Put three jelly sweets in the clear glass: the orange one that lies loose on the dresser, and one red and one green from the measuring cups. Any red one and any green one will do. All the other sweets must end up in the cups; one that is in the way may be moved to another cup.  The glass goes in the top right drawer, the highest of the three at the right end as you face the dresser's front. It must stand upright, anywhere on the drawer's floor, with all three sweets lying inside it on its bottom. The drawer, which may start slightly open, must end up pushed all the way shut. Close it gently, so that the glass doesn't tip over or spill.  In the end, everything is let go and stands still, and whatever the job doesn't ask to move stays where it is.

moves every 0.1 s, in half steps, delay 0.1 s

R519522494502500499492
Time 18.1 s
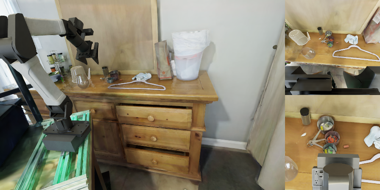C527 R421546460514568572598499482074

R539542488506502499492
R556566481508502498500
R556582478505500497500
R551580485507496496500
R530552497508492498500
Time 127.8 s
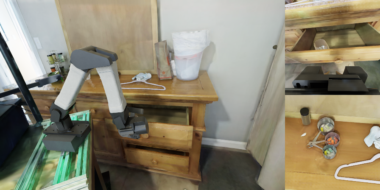C527 R482635398519557580596507473021

R550526504520498475500
R548516508517498477500
R546510509514498476500
R543502508512500480500
R539498508508500482500
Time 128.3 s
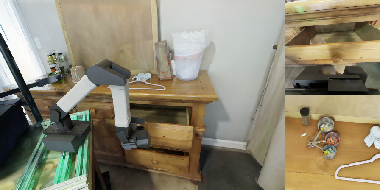C527 R485646399521547586596504474021

R539494508506500485500
R537496509504500486500
R535496513503500489500
R528498514505502493500
R526498518504502495500
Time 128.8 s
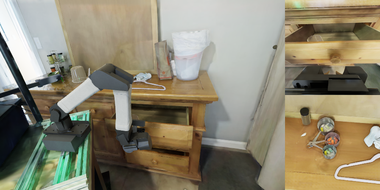C527 R487648399523545586596500474021

R527494515504500495500
R526488513503500494500
R526484511503500494500
R524484510503500494500
R519484510
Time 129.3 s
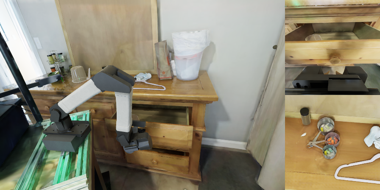C527 R488649400524545586596500473021

R519484510
R518486508
R516488505
R513490502
R507492501
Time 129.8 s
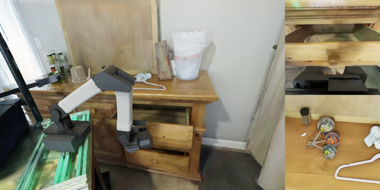C527 R490648401524543587596499473021

R504494500
R503494498
R502494499
R502494499
R502494499
R502494499
R502496499
hold
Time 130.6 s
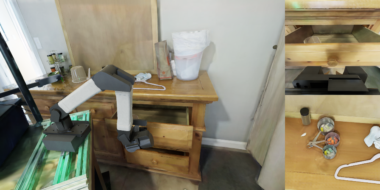C527 R491647401525543587596498473021

hold
R496502500
R496502500
R496502500
R496502500
R496502500
R496502500
R500504512
R503506526
R508508539
R513510543
R518514554
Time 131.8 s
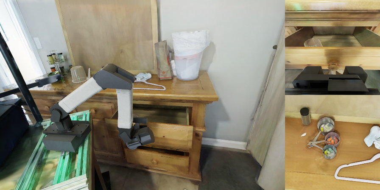C527 R491647405523542588597498475021

R524516569
R529516585
R533516592
R534516591
R533516589503506501500
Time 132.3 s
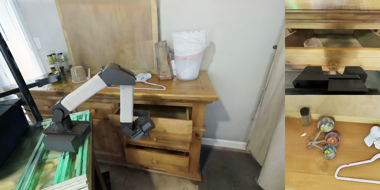C527 R495647419523543587597498476021

R532516587501508502500
R534514586501508502500
R534516586500508500500
R537516587500508500500
R535516579501508497500
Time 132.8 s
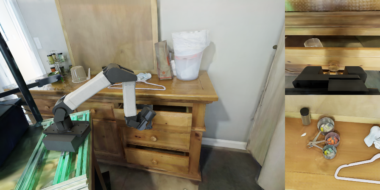C527 R500647438521543588597499477021

R534516570501510497500
R527516544501510497500
R526516531501510497500
R524516523501510497500
R526516527500508496500
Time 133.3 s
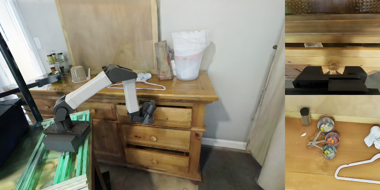C527 R502647447521543588597500476021

R529516532500508496500
R525516525499508494500
R526516522497508495500
R524516519498508497500
R527516519498508497500
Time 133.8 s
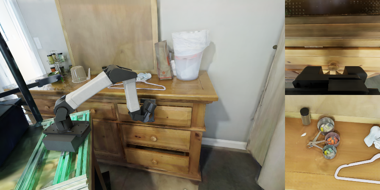C527 R503647451521543588597500476020

R526516522498508497500
R526516522499508494500
R526516522499508494500
R527516519499508494500
R524516519499508494500
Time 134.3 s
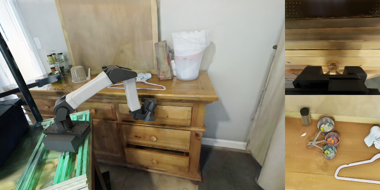C527 R504647453521543588597501476020

R522516520499506494500
R522516520500506491500
R522514520500506491500
R522516520500506491500
R522516520500504491500
R522516520500504491500
R522516520500506491500
R513506495500506491530
R502498471500504491530
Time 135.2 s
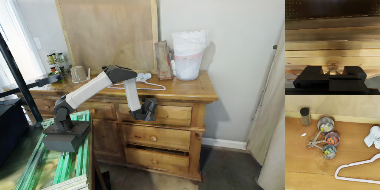C527 R505647453522543587597502475031

R489490447498504492519
R479484434499504494500
R495468434501504490500
R515462457505502484500
R517460470505500484500
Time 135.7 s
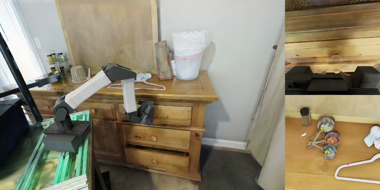C527 R498647443522546586596504473050

R511468475506498485500
R505474472505498488500
R506478474503500489500
R507480476503500489500
R510478481503500489500
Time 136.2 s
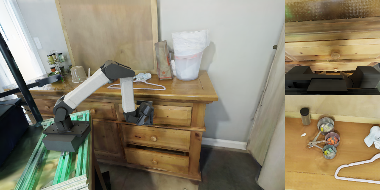C527 R497644439522545586596503474050

R512478480503500489500
R512480480503500489500
R511482483501502490500
R511486487502502492500
R511488491502500492500
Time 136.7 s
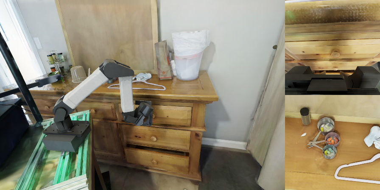C527 R496642436523545586597502474050

R514490492502502492500
R516490491502502492500
R516490491502502492500
R515490494502502492500
R510492497502500495500
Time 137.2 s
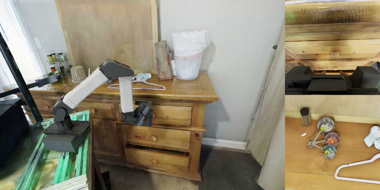C527 R497641435524544587596500473050

R505494502
R501496502
hold
hold
hold
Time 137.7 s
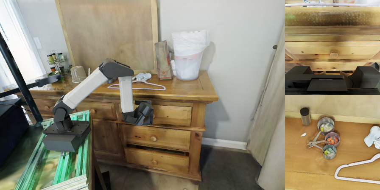C527 R498640435524543587596499474050

hold
hold
hold
hold
hold
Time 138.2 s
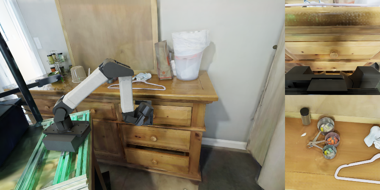C527 R498640435524543587596499474050

hold
hold
hold
hold
hold
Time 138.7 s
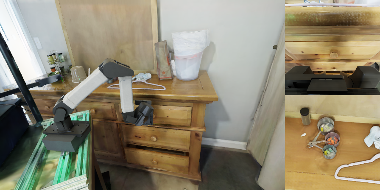C527 R498640435524543587596499474050

done
